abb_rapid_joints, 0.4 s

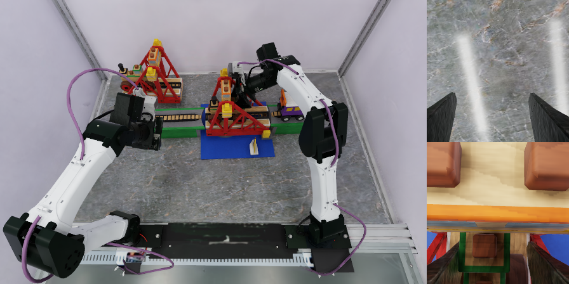R joints 16 132 123 -58 -56 -62, 452 -39 157, -3 86 -51, 100 3 0, 47. L joints -16 67 63 -50 -3 -5, 269 234 181, 56 -11 -82, -18 -98 0, 54. Camera -110 4 850, 49 3 -87, 1 -100 -3
T_ROB_R: MoveAbsJ [16.5,132.1,123.0,-57.5,-55.7,-62.2], vmax, fine, tool0;
T_ROB_R: g_MoveTo 47.3;
T_ROB_L: MoveAbsJ [-16.0,67.2,62.6,-50.4,-3.0,-5.0], vmax, fine, tool0;
T_ROB_L: g_MoveTo 54.2;

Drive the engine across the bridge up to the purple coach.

T_ROB_R: MoveAbsJ [16.8,129.5,121.0,-56.8,-55.8,-60.8], vmax, fine, tool0;
T_ROB_R: g_MoveTo 47.6;
T_ROB_L: MoveAbsJ [-16.0,67.3,62.6,-50.4,-3.0,-5.0], vmax, fine, tool0;
T_ROB_L: g_MoveTo 55.1;
